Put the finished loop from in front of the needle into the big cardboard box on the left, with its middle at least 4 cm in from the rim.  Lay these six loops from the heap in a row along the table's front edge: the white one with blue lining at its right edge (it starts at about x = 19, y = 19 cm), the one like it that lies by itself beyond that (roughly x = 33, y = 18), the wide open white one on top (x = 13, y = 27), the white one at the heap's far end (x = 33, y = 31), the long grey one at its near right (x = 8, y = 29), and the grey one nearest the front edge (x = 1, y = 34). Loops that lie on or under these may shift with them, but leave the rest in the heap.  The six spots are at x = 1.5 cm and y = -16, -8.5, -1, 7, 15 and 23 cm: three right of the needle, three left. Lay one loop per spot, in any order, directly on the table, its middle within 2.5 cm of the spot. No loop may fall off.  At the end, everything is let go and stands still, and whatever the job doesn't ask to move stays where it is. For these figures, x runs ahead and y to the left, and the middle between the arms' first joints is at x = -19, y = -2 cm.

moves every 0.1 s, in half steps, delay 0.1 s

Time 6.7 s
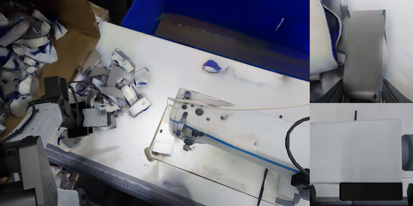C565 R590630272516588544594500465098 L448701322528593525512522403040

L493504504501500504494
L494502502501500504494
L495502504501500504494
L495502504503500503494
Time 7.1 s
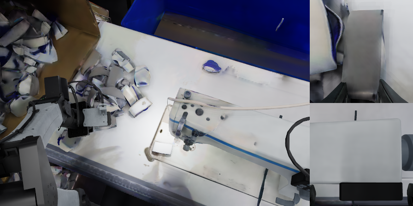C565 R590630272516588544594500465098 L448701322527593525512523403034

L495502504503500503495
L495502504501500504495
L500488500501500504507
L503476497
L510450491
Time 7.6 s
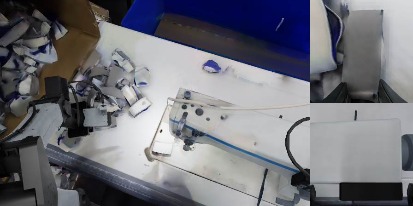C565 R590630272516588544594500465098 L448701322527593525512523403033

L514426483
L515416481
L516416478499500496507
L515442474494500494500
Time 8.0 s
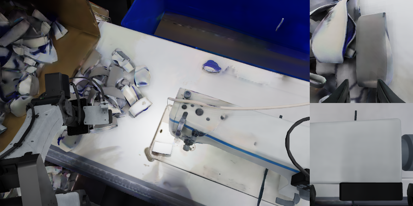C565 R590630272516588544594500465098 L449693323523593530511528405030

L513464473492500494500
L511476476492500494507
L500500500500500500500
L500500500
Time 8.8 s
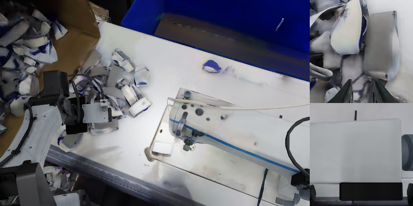C565 R590630272516588544594500465098 L448692323521593530512528405024

L507496488494502495500
L507496489496502495500
L508494491497502497507
L508494491
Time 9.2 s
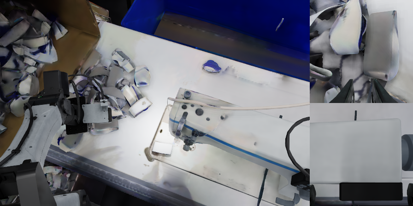C565 R590630272516588544594500465098 L448692323521593529512528405020

L506494494
L506492498499502496507
L504492501
L504492505
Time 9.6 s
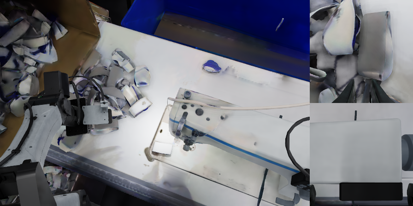C565 R590630272516588544594500465098 L449692321522594527512525404017

L502492508504500499507
L500492506
L499496504
L499496504504500501507
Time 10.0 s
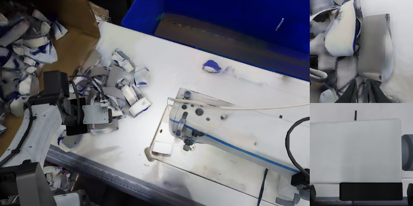C565 R590630272516588544594500465098 L449692321523594527512525404014

L499496504
L499496504
L499498504502500501507
hold
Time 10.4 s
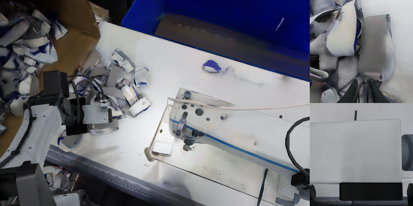C565 R590630272516588544594500465098 L449691321523593528512526404011

hold
hold
hold
L499500498493500496514
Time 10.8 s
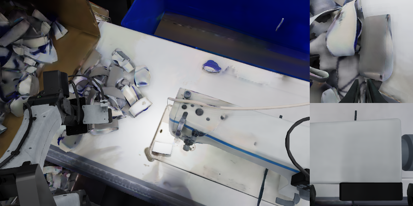C565 R590630272516588544594500465098 L449691321523593528512526404010

L499498496486502494505
L497494497475502487510
L498500486463502482506
L495504476453500477517
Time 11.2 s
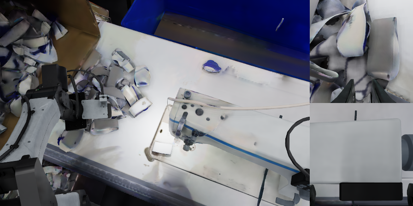C565 R590630272516588544594500465098 L449689324525593526511523403022

L498506465449500476512
L500504460446500474517
L503502455446500473511
L503502455451500475511
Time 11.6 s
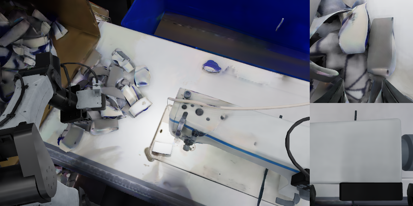C565 R590630272516588544594500465098 L447688326533594509513505401044

L505502455458500477506
L508502456466500483500
L509502460473500487500
L506504465478500490500
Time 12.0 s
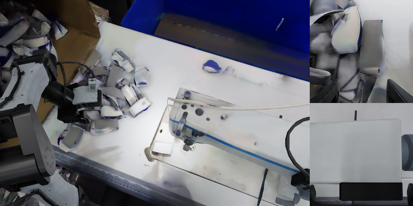C565 R590630272516588544594500465098 L447688325539592497512492401052

L505506469481498491500
L504506472483498493500
L505506474483498493500
L503506476486498494500
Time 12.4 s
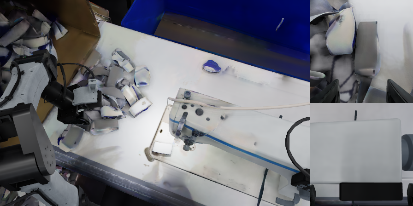C565 R590630272516588544594500465098 L447687323541591495512489401052

L503504482488500495500
L501502489495500497500
L501500496
hold
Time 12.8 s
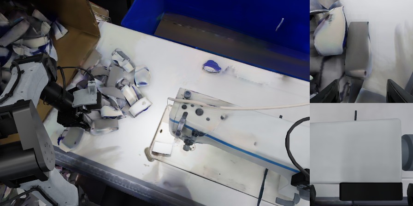C565 R590630272516588544594500465098 L447688321543590490512483402052

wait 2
L508518500
L516536499500498500500
L523552499
L526562503
L524558511
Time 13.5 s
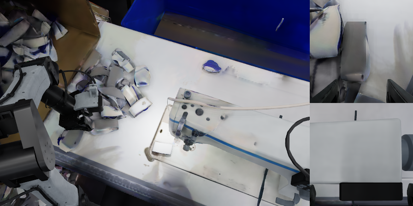C565 R590630272516588544594500465098 L449692319544589488512481403052

L519550515
L515542516505496503500
L515540514
L516532506
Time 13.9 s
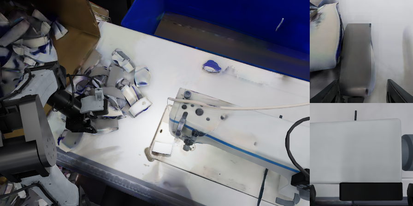C565 R590630272516588544594500465098 L451698320544589489513481403052

L516526497
L514520492
L514516492
L515512493
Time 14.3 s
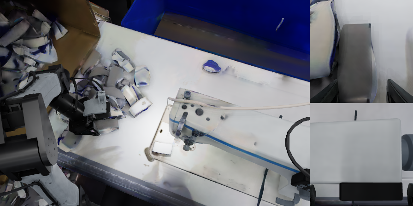C565 R590630272516588544594500465098 L452701318544589488513480403052

L515510493
L512506498507500502500
L509500503509498502500
L509498508509500503500
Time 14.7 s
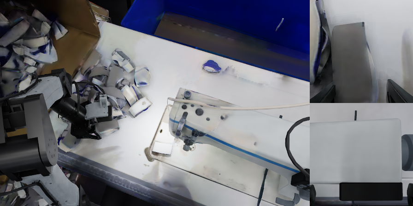C565 R590630272516588544594500465098 L453703316544589486513479403052

L507498508507500504500
L506498506507500504495
L506498506507498504495
L504498505507498502494
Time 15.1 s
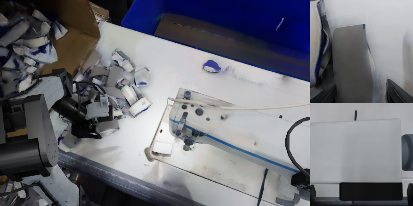C565 R590630272516588544594500465098 L454702316544589488513480403048

L501500504505498503494
L499502504502500501494
L501502502500500500494
L500502500500500500494
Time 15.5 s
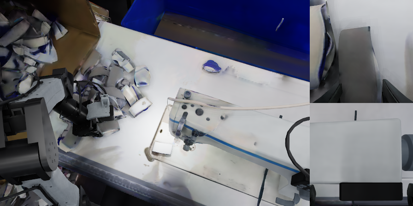C565 R590630272516588544594500465098 L455702317544590490514482403041

L500502500500500500494
L499502498500500500494
L499500498500500500494
L499500498498500501494
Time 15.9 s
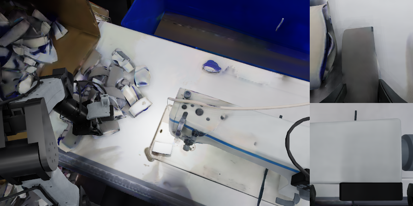C565 R590630272516588544594500465098 L454702317543590490514483403032

L499500498500500500494
L499500498500500500494
L500500500500502500495
L499502498498502501495
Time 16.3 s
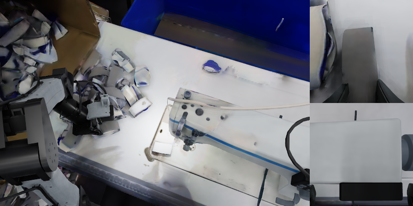C565 R590630272516588544594500465098 L455702317544590491514483403029

L500490494498502501507
L501478489
L499454482
L497434476
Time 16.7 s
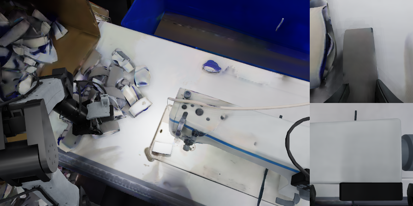C565 R590630272516588544594500465098 L455701317543590491514483402028

L495428476498500501507
L494430479
L495452485
L494470487494502500507
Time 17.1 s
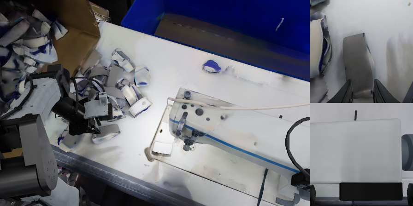C565 R590630272516588544594500465098 L455692314543590492514484402024

L493482492
L500500500500500500500
L500500500500500500507
hold
